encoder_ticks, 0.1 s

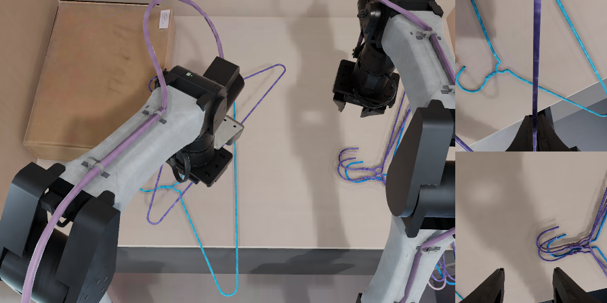R joints -1 122 103 -75 0 17, 398 -216 131, -6 0 -100, -30 -95 2, 36. L joints -28 102 75 -68 0 8, 265 70 129, -8 4 -100, -58 -82 1, 3. Camera 18 15 836, 38 0 -93, 1 -100 0
2036,3434,3225,1197,2049,2238,36,1730,3206,2898,1277,2050,2134,3

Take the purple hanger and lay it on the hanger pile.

2100,3411,3260,1166,2051,2382,36,1695,3167,2897,1283,2047,2140,0
